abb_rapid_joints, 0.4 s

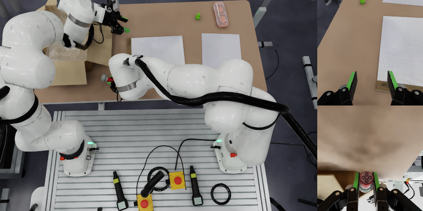R joints 71 20 -1 -112 127 181 49, 304 212 44, 28 66 -69, -95 31 -8, 24. L joints 4 13 -20 -118 -62 134 112, 590 136 98, 14 -73 -67, -98 -18 0, 60. Camera -163 -23 1069, 31 0 -95, -1 -100 0
T_ROB_R: MoveAbsJ [71.1,20.4,-1.2,-112.2,127.5,180.9,49.1], vmax, fine, tool0;
T_ROB_R: g_MoveTo 24.2;
T_ROB_L: MoveAbsJ [4.4,13.2,-19.9,-118.1,-62.0,134.0,112.1], vmax, fine, tool0;
T_ROB_L: g_MoveTo 59.8;

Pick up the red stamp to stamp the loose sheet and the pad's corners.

T_ROB_R: MoveAbsJ [78.2,15.7,-12.1,-117.4,133.2,175.1,26.0], vmax, fine, tool0;
T_ROB_R: g_MoveTo 0.0;
T_ROB_L: g_MoveTo 60.3;
